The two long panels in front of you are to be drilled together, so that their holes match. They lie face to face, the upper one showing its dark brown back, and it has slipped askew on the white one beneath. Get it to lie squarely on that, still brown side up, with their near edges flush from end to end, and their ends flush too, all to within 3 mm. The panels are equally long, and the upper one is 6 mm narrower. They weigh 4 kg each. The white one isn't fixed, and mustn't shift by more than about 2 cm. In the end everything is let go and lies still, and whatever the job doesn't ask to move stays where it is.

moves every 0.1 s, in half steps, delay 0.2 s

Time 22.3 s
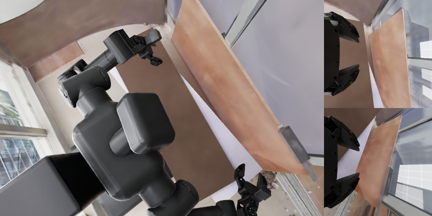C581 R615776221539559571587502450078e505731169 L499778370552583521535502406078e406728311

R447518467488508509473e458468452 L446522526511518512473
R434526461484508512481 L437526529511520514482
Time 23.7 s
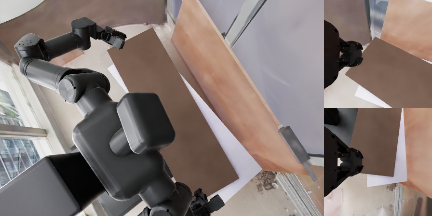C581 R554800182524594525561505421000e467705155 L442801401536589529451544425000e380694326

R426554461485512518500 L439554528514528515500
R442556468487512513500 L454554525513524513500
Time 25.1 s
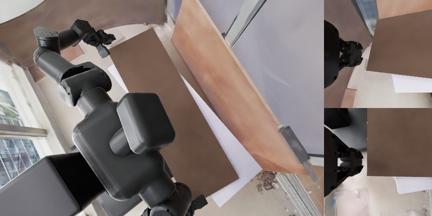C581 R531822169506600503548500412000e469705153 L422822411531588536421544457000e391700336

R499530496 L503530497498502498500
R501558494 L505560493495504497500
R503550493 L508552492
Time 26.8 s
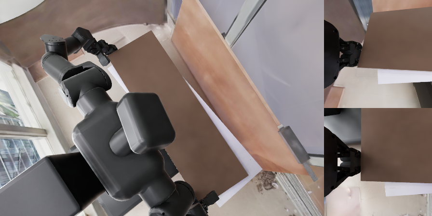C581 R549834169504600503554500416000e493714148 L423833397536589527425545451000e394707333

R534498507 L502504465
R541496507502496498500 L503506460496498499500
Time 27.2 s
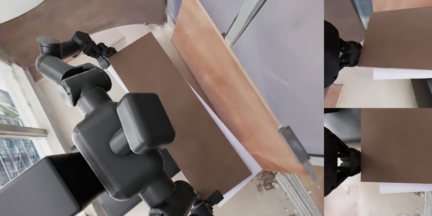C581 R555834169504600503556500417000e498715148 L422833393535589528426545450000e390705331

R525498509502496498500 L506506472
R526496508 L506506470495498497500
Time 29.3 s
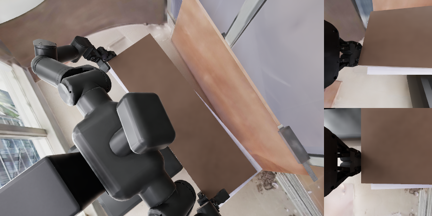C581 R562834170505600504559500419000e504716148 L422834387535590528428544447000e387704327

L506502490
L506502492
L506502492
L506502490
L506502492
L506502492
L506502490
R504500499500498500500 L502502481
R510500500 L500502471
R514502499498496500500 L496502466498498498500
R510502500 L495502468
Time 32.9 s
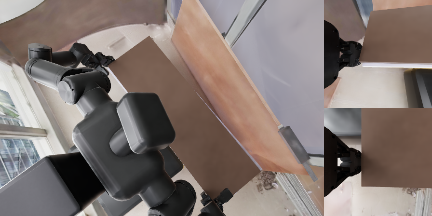C581 R567834171505600504562500421000e509716148 L420833379534589529430545445000e382701323

R507500505 L500504484
R510498506 L500502482498498500500
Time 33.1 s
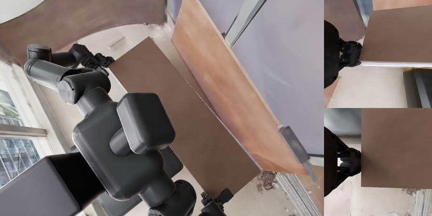C581 R568834171505600504562500422000e509716148 L419833377534589529430545445000e382701322

R512498508500498500500 L499502478
R512498508 L501502477
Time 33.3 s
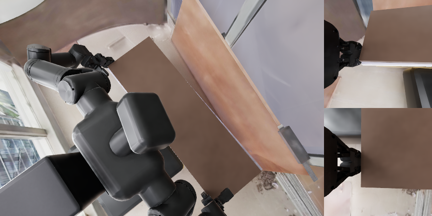C581 R568834171505600504562500422000e510716148 L419833377534589530430545444000e381701322

R510498508 L502502483
R510498508 L503504485
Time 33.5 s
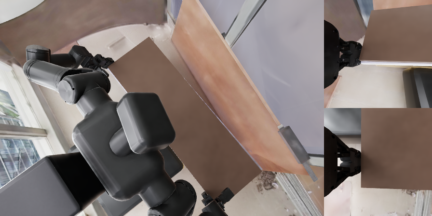C581 R569834171504600504563500422000e510716148 L419833376533589530430545444000e381700321

R508498508 L505504487
R508498508 L505504487
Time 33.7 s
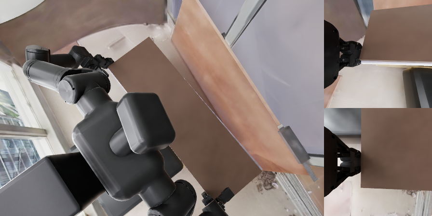C581 R569834171504600503563500422000e511717148 L418833376533589530430545444000e381700321

R510498508 L505504487
R510498508 L503504487
R508496506 L503504487
R508498506 L505504487
R508498506 L505504487
R505498505 L505504487
R505498503 L505504487
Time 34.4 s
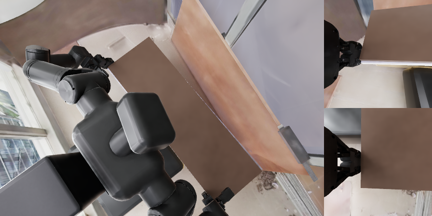C581 R569834171504600503563500422000e511717148 L418833376533589530430545444000e381700321

R503498503 L503504487
R503498503 L503504487
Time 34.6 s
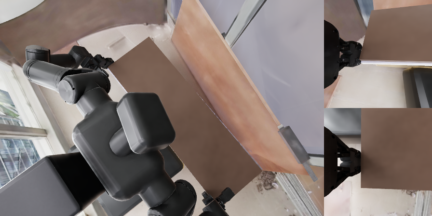C581 R569834171504600504563500422000e511717148 L418833376533589530430545444000e381700321

L505504487
L505504487
L505504487
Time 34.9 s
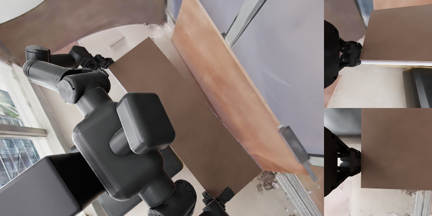C581 R570834171505600504563500422000e511717148 L418833376533589530430545444000e381700321

L505504487
L505504487
L494502501
L485500518
L482482522
L484464528
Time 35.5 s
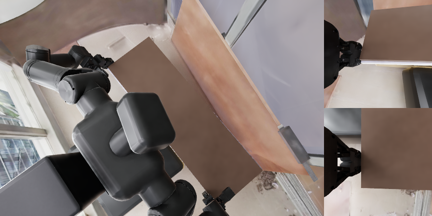C581 R570834172505600504563500422000e511717148 L418834375534590528430544443000e381700321

L488430519
L489404513
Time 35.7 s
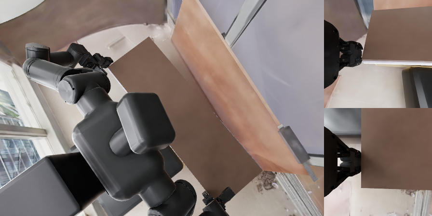C581 R570834172505600504563500422000e511717148 L417832377535590528431544443000e380698323

L520414514496484501500
L549436516490466500500
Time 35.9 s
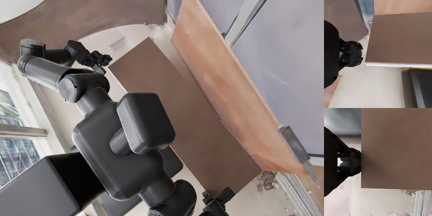C581 R570834172505600504563500422000e511717148 L417824378535589528431545443000e378692323

L587456522489458496500
L602470526487454497500
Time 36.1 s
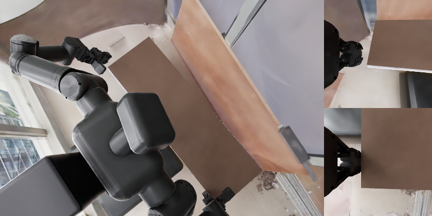C581 R570834172505600504563500422000e511717148 L420817378532591528435542436000e375686323

L623486528487450497500
L635496527485446495500
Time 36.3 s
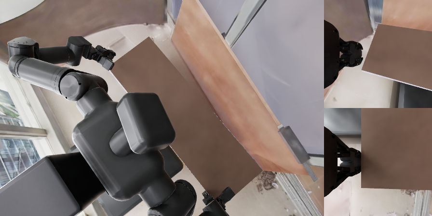C581 R570834172505600504563500422000e511717148 L428813379527592527447538424000e375688321

L649504526482442494500
L659506532482438494500
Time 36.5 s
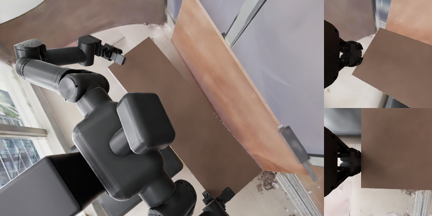C581 R570834172505600504563500422000e511717148 L439813381522594527463534414000e379695322

L667508532482438494500
L666510535482438494500
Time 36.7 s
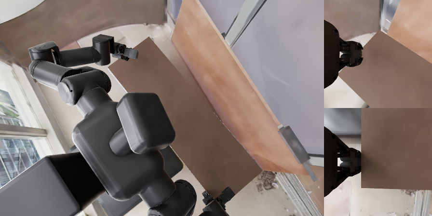C581 R570834172505600504563500422000e511717148 L453814383517595524483527405000e388706325

L657510533482440494500
L648508530482442494500
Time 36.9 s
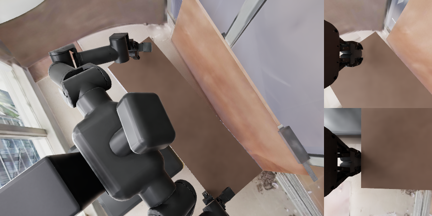C581 R570834172505600504563500422000e511717148 L468816385513597521505520402000e404718328

L631506528485446495500
L618506525485450495500
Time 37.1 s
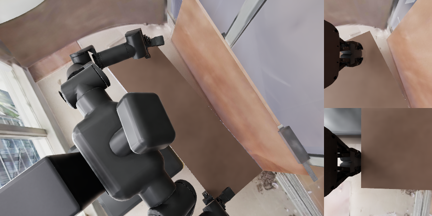C581 R570834172505600504563500422000e511717148 L483818387511598517526513404000e422726330

L603508520485454497500
L596506517485456497500
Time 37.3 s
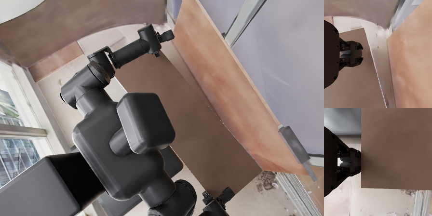C581 R570834172505600504563500422000e511717148 L496820389510599513543508410000e441727331

L558500512491474498500
L522494505496490499500
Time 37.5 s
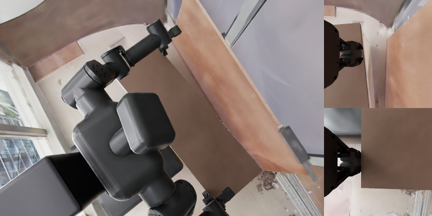C581 R570834172505600504563500422000e511717148 L506821391509599510557503418000e456725333

L489500505
L490502500
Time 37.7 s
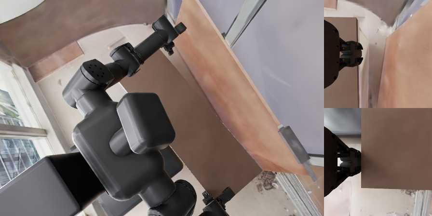C581 R570834172505600504563500422000e511717148 L512821391510599508562500422000e464721334

L492500502
L492502502
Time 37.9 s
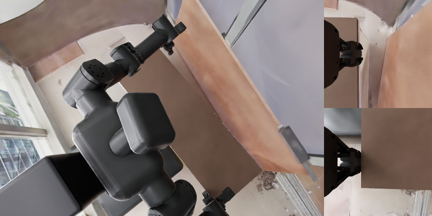C581 R570834172505600504563500422000e511717148 L512821391509599508562500422000e465721334

L492502502
L494500501
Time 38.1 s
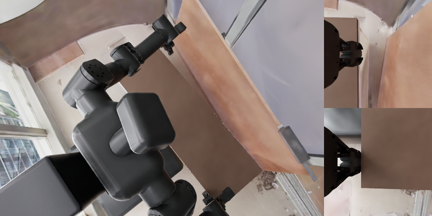C581 R570834172505600504563500422000e511717148 L511821392509599508563500422000e465721334

hold
hold
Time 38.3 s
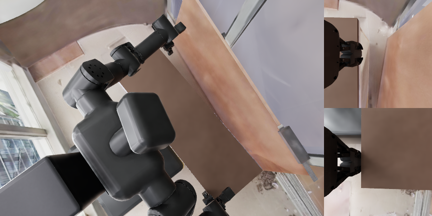C581 R570834172505600504563500422000e511717148 L511821391509599508563500422000e465721334

hold
hold
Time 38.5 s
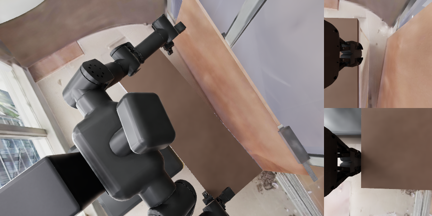C581 R570834172505600504563500422000e511717148 L511821392509599508563501422000e465720335

L498518500
L498532498
L501524496
L503518495
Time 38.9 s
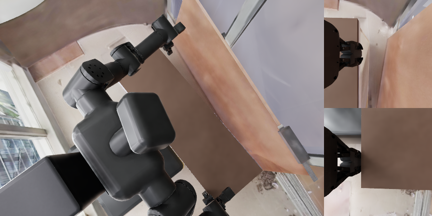C581 R570834172505600504563500422000e511717148 L510823392508599508563501422000e465720335

L503520497
L501522494
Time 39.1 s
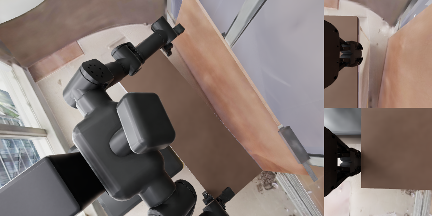C581 R570834172505600504563500422000e511717148 L510826392508599508563501422000e466720335

L503514495
L501506496
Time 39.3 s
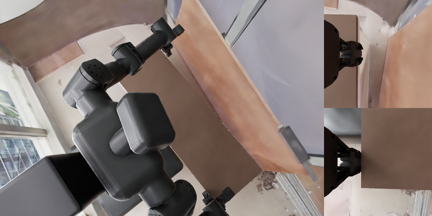C581 R570834172505600504563500422000e511717148 L509828391508599508563501422000e467719335

L499502494498500500500
L494502491497500503500e501490512
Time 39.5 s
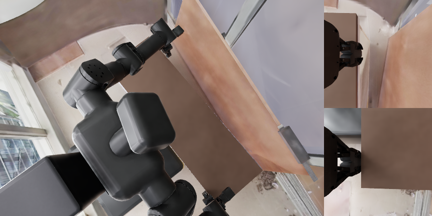C581 R570834172505600504563500422000e511717148 L509829391508599508563501422000e467719335

L497500495e501490512
R500500502 L491502498497502505500
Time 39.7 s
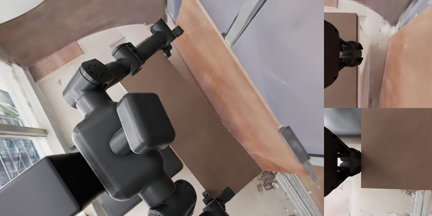C581 R570834172505600504563500422000e511717148 L509829391508599507563501423000e467719335

L488504494497500505500
L486504493497500505500
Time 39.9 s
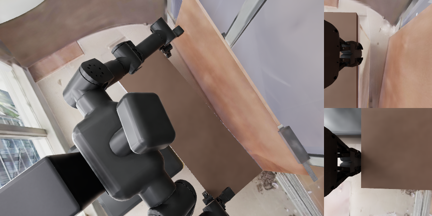C581 R570834172505600504563500422000e511717148 L509829390507600506563500422000e467718336

L488504492
L488504492
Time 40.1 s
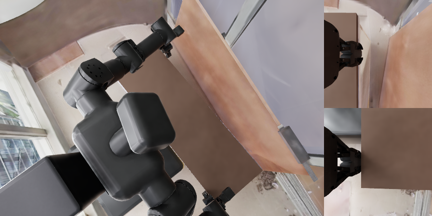C581 R570834172505600504563500422000e511717148 L509829391507600506563500422000e468717337

L488504492
L488506492
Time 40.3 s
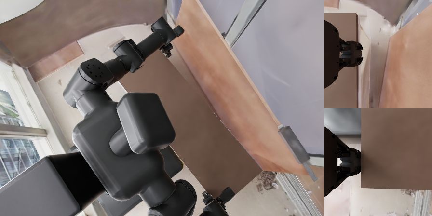C581 R570834172505600504563500422000e511717148 L508829391506600506563500422000e468717337

L488506492e503494505
L488506494
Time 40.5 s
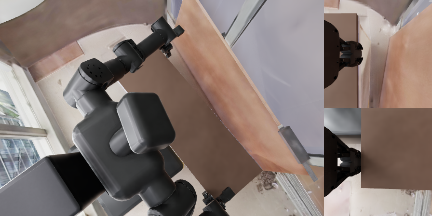C581 R570834172505600504563500422000e511717148 L508829391506600506563501422000e468717337

L488506494
L490506494
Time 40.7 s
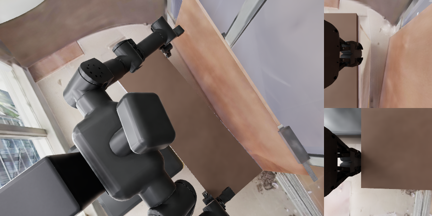C581 R570834172505600504563500422000e511717149 L508829391506600506563500422000e468717337

L490506494
L490506494
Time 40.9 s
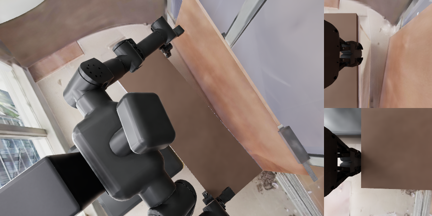C581 R570834172505600504563500422000e511717149 L508829391506600505563500422000e468717338

L490506494
L490506494
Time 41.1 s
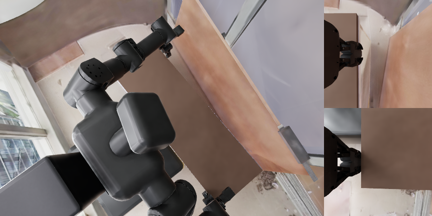C581 R570834172505600504563500422000e511717149 L508829391506600505563500422000e468716338

L490506492
R500500502 L488506492
R503500503 L486506491
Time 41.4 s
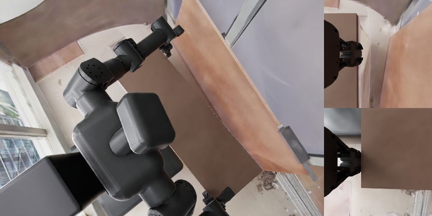C581 R570834172505600504563500422000e511717149 L508829391506600505563500422000e468716338

R503500503 L484506491
R503500503 L483506489
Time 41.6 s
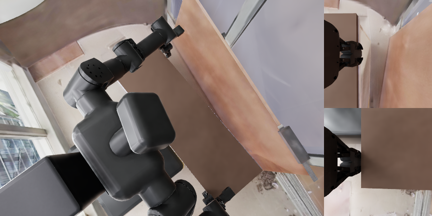C581 R570834172505600504563500422000e511717149 L508829391506600506563501422000e468717338

L486506491
L488506490
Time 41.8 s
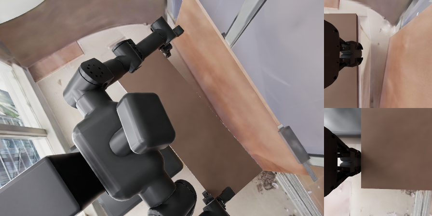C581 R570834172505600504563500422000e511717149 L508829391506600506563501422000e467717337

L488506492
L488506492
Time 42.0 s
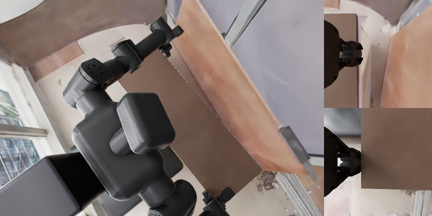C581 R570834172505600504563500422000e511717149 L507829390506600506563501422000e466718337

L490506492
L490506492
L490506492
L492504494
L492504494
L492506494
L492506494
L492504494
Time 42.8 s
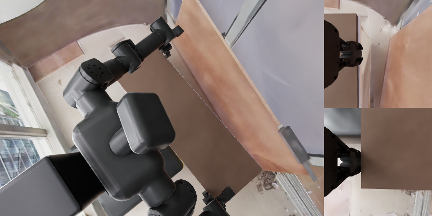C581 R570834172505600504563500422000e511717149 L507829390506600506563501422000e466718337

L492504494
L494504493
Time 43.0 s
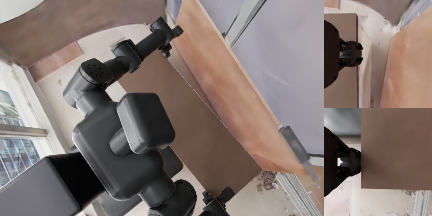C581 R570834172505600504563500422000e511717149 L507829390506600505563501422000e466718337

L495504495
L495504495
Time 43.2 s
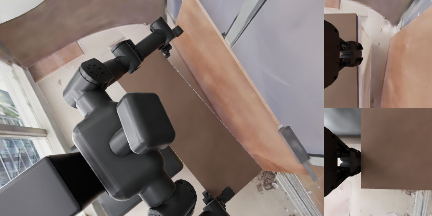C581 R570834172505600504563500422000e511717149 L507829390506600506563501422000e466718337

L495504495
L497502495
L497502495
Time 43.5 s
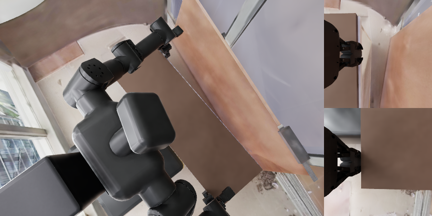C581 R570834172505600504563500422000e511717149 L507829390506600505563501422000e466718337

L497502495
L497502497
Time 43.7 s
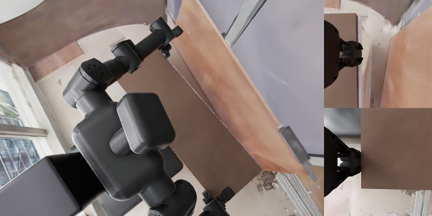C581 R570834172505600504563500422000e511717149 L506829390505600505563501422000e466718337

L497502497
L497502497
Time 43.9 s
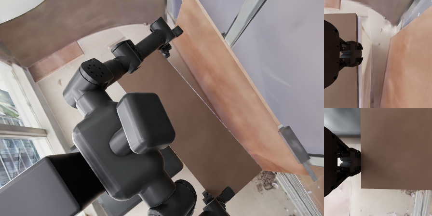C581 R570834172505600504563500422000e511717149 L506829390505600505563501422000e466718337

L497502497
L497502497
L497502497
L497502497
L507496505
L518488515
L523478519
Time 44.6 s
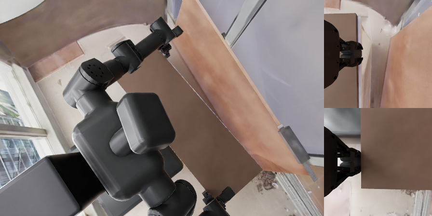C581 R570834172505600504563500422000e511717149 L506829390505600505563501422000e467717337

L528468523
L529438518
